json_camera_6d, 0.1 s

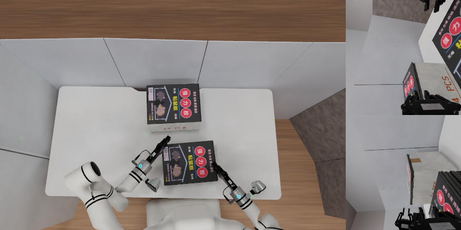R 185 224 1149, -63 -74 23, 1 29 96, 26. L -22 108 1140, 61 -70 38, -7 44 90, 19. Camera 1372, 0 -26 -97
{"right": {"position": [0.185, 0.224, 1.149], "rotation": [0.776, -0.606, 0.176, 0.009, 0.288, 0.958], "gripper": 0.026}, "left": {"position": [-0.022, 0.108, 1.140], "rotation": [0.791, 0.572, -0.217, -0.069, 0.435, 0.898], "gripper": 0.019}}

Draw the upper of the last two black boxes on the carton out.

{"right": {"position": [0.182, 0.190, 1.153], "rotation": [0.777, -0.605, 0.175, 0.004, 0.283, 0.959], "gripper": 0.026}, "left": {"position": [-0.019, 0.040, 1.146], "rotation": [0.845, 0.496, -0.200, -0.115, 0.533, 0.839], "gripper": 0.020}}
